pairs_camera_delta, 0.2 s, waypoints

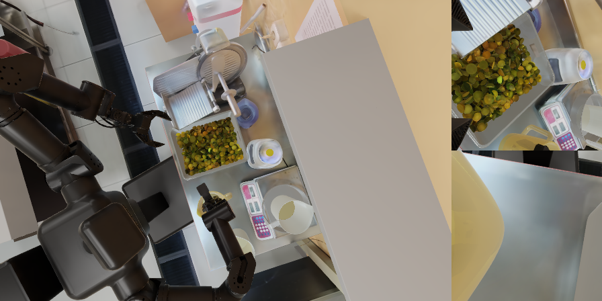R -82 277 1295, -13 5 99, 86 -49 13, 42. L -249 -77 1053, 66 22 72, -26 96 -5, 103. Camera 1362, 0 -5 -100

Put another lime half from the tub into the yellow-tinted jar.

R: position x=+7 y=-6 z=-48 rotation rx=+0.2 ry=+0.1 rz=+0.1 grip=+2 | L: position x=+0 y=+0 z=+0 grip=+1
